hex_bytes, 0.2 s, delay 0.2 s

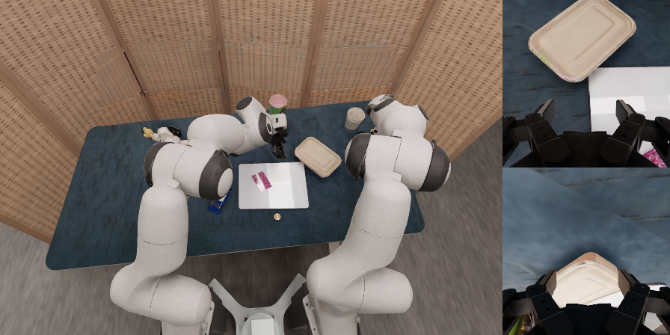R 412 1055 680, -55 83 1, -2 0 -100, 74. L 133 1042 704, 51 86 -1, -1 -1 -100, 74. Camera 1143, -1 86 51, 100 1 0

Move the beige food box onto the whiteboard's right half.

8097FC8048008008002127F58067FC8047F8806212
